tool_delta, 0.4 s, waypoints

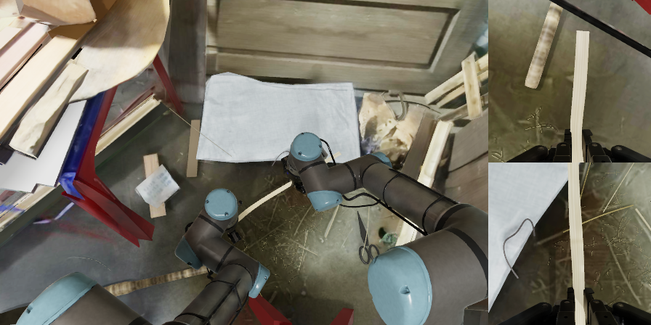R 158 1172 427, 1 100 5, 51 4 -86, 13. L -52 1178 279, 1 100 6, -53 -4 85, 15. Camera 1311, 0 92 39, 100 0 0

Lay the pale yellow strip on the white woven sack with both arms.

R615452526509506531487 L377615535491494530485
